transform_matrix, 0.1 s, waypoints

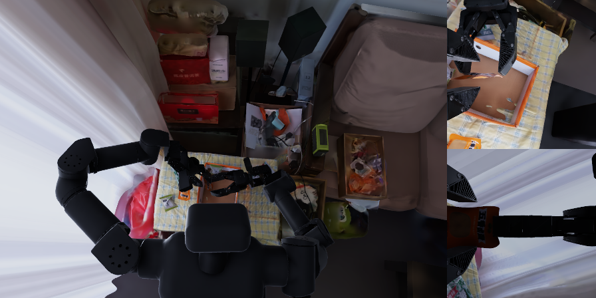R 293 48 184, -28 95 -12, 91 22 -36, 60. L 298 72 221, -23 -45 -86, -34 87 -36, 37. Camera 38 -21 1417, 33 2 -94, 7 -100 0
right matrix: 0.317 0.908 -0.276 0.293 0.207 0.218 0.954 0.048 0.926 -0.359 -0.119 0.184; gripper: 0.060
left matrix: -0.911 -0.344 -0.227 0.298 -0.216 0.868 -0.448 0.072 0.351 -0.359 -0.865 0.221; gripper: 0.037

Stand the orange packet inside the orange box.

right matrix: 0.321 0.907 -0.274 0.292 0.213 0.213 0.954 0.048 0.923 -0.364 -0.125 0.184; gripper: 0.055
left matrix: -0.907 -0.353 -0.230 0.296 -0.223 0.865 -0.449 0.071 0.358 -0.356 -0.864 0.215; gripper: 0.000
